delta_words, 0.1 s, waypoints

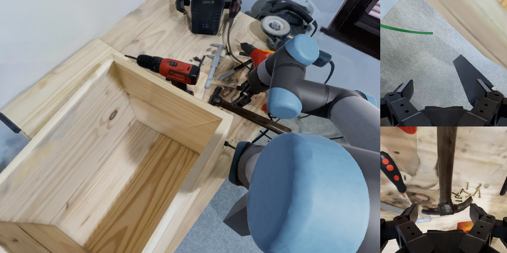R 174 697 462, -33 93 17, -47 0 -88, 75. L -317 487 -142, 1 100 -2, 98 -1 18, 85. Camera 799, 1 90 44, 100 -1 0

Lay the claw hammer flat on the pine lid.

R right 5 down 3 near 6 tipaway 0 L right 0
